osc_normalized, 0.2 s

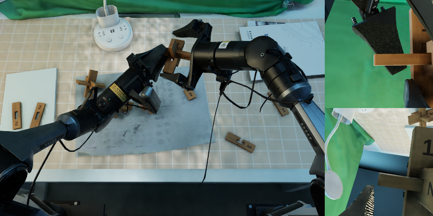R 350 -19 285, 36 76 -55, -93 26 -25, 99. L 363 6 268, 69 -70 16, 3 -19 -98, 24. Camera -21 -4 855, 38 1 -92, 2 -100 0

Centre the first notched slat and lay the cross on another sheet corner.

[0.010, -0.009, -0.015, -0.029, -0.078, 0.018, -0.99, 0.000, 0.000, 0.000, 0.000, 0.000, 0.000, 1.00]
